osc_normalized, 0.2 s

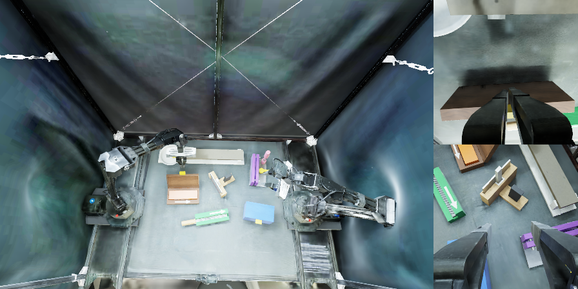R 83 -217 305, 25 72 -65, 95 -31 1, 39. L 210 174 97, -34 -2 -94, 5 -100 1, 0. Camera -218 -1 1239, 44 -1 -90, 2 -100 2

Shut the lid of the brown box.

[-0.004, 0.002, -0.001, 0.000, 0.000, 0.000, -0.28, -0.039, -0.006, -0.075, 0.002, 0.004, 0.004, 1.00]
